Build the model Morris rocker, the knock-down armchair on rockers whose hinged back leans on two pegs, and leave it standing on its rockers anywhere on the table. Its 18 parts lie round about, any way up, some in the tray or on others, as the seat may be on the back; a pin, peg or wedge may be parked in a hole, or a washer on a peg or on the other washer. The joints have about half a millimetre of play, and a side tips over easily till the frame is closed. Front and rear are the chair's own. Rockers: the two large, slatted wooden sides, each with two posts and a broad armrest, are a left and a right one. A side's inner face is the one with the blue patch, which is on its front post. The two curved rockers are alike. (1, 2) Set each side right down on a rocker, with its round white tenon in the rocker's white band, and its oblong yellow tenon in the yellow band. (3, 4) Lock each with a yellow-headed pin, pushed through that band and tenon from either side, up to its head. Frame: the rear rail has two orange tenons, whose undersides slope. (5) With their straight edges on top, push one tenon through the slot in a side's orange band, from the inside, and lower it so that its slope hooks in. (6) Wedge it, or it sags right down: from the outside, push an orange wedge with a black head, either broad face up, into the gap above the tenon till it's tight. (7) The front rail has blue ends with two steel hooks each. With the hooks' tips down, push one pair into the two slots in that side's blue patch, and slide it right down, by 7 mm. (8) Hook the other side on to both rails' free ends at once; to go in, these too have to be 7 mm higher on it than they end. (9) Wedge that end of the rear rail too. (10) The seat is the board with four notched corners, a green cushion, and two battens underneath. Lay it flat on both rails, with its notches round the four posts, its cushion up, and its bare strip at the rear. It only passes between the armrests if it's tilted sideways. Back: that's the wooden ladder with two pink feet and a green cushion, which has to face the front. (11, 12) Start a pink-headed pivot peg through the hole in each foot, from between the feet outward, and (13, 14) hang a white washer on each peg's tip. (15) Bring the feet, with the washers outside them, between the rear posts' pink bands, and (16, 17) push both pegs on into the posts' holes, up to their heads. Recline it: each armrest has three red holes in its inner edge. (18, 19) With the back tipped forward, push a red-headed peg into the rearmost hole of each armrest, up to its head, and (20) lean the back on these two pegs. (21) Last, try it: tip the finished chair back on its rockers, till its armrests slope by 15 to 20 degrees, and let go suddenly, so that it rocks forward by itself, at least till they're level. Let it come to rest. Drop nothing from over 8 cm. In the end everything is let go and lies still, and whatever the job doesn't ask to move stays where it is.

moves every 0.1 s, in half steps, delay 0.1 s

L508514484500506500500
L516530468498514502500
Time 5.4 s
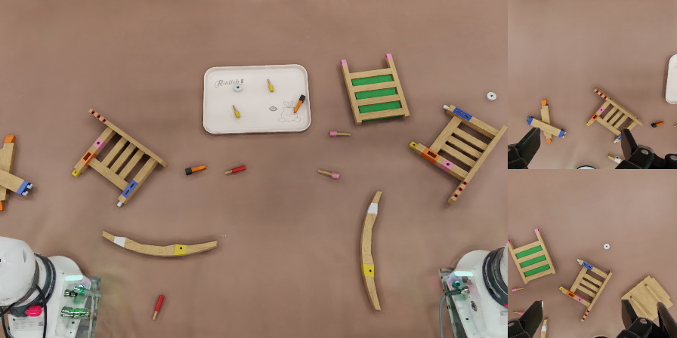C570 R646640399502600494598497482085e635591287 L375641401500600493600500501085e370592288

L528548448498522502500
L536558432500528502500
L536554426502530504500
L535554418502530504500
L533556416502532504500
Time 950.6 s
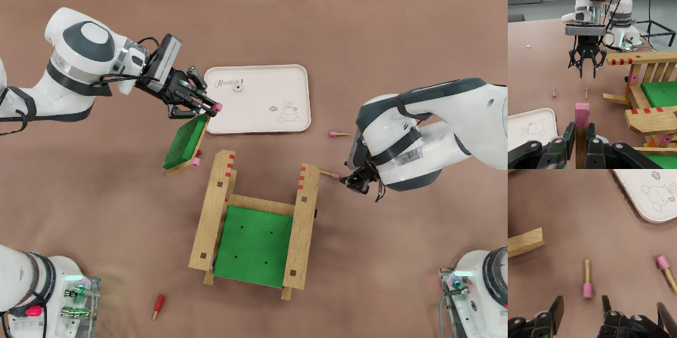C570 R554748336459590514534500594043e611594287 L473702357580554475470500405014e380593289

R498502504
R496500506
R496498506 L504502504
R496498506 L504504504
R498500504 L504504504
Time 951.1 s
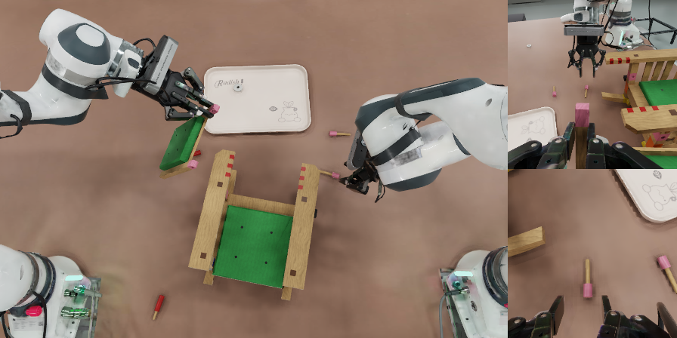C570 R554748336459590514533500594043e611594288 L473701357580555476471501404014e379592287

L504504504
L504504504
L504504504
L504504504
L504504506
L504502506
L504500506
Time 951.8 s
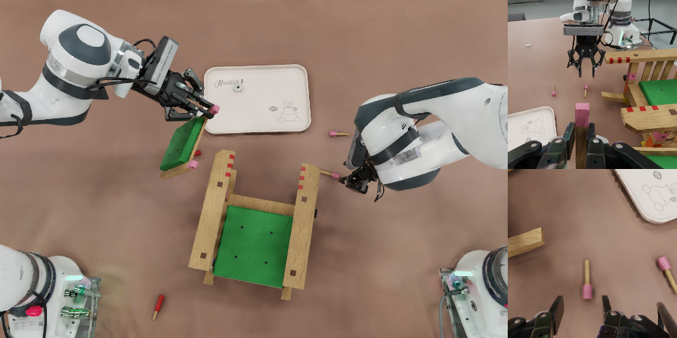C570 R554748337459590514533500594043e611594288 L473702356580555476471501404014e379592287

L504498506
L502498504
L502498502
hold
hold
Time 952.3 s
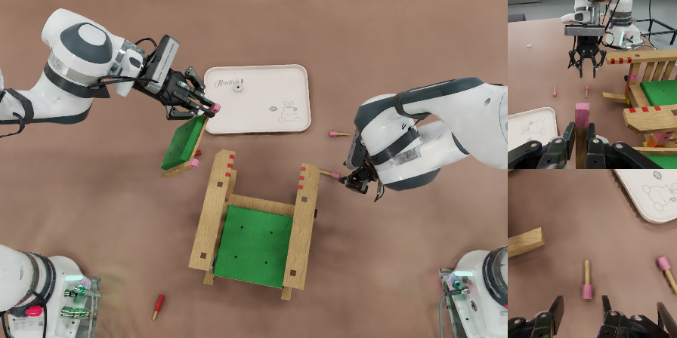C570 R554748337459590514533500594043e610595289 L473702357580555476471501404014e379592288

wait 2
R498502500
R496506502
R494512502
R492518504
R490524504
R490528506
R488530506
R488530506
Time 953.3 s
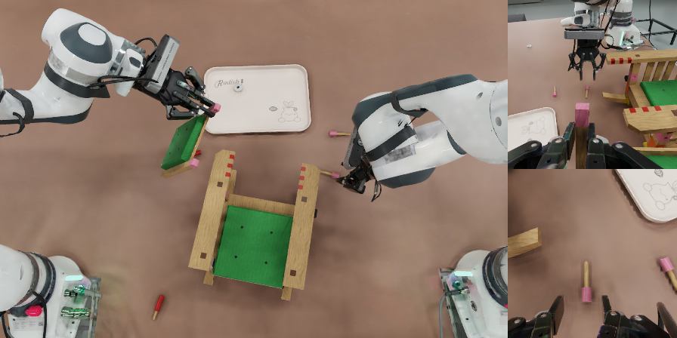C570 R553751337460590514534501594043e608596292 L473702357580555476471501404014e379592288

R486528504
R484526502
R484520498
R482518498
R482516496
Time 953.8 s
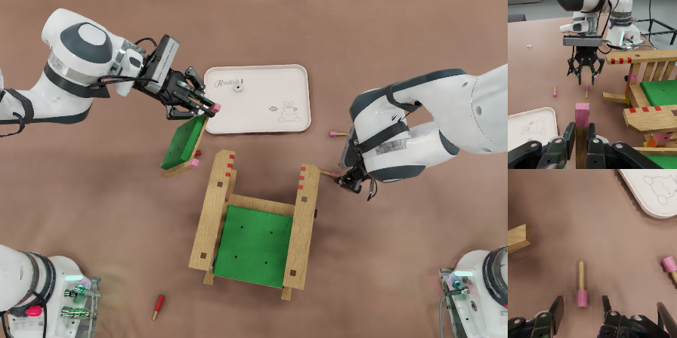C570 R552756339460591514534501594043e605599296 L473702357580555476471501404014e379592288

R484516498
R486514498
R486512496e476508492
R486510496e478506488
R486506494
